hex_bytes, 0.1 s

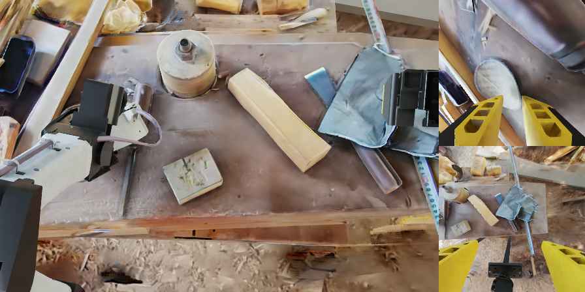R 271 609 290, 0 89 46, 100 1 -3, 94. L -234 909 348, -27 88 39, 46 47 -75, 27. Camera 927, 0 94 35, 100 0 0

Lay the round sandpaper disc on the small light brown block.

8008008008008008000008047FD802800800800B95
